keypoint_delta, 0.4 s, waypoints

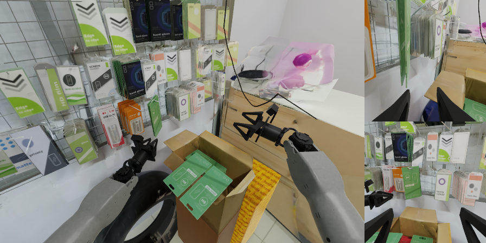R 230 354 562, -80 -14 59, 59 0 80, 89. L -149 489 604, 35 -8 93, 93 -9 -36, 35. Base. Camera 1737, -1 54 84, 100 2 0

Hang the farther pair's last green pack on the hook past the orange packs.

R500499499501501503503503502 L500497488505497498495499502 B500500500
